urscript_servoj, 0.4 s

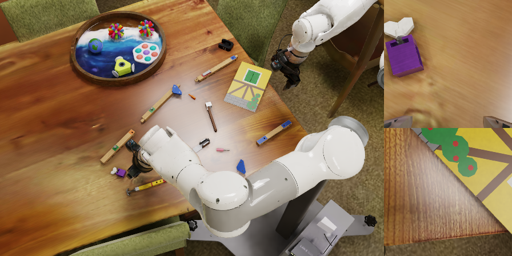R joints 38 -41 -49 -129 95 56 -5, 334 -149 127, 17 4 -99, 91 -38 14, 81. L joints -28 -16 56 -92 -117 35 22, 468 460 66, 39 11 -91, 13 -99 -6, 43. Camera -33 693 1204, 36 -36 -86, -71 -70 0
servoj([0.6702, -0.7092, -0.8622, -2.2547, 1.6630, 0.9786, -0.0943]) # right
rq_move(0) # right
servoj([-0.4974, -0.2825, 0.9724, -1.6044, -2.0451, 0.6132, 0.3854]) # left
rq_move(120) # left

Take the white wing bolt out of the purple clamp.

servoj([-0.5035, -0.2373, 0.9538, -1.6168, -2.1409, 0.5348, 0.4920]) # left
rq_move(123) # left
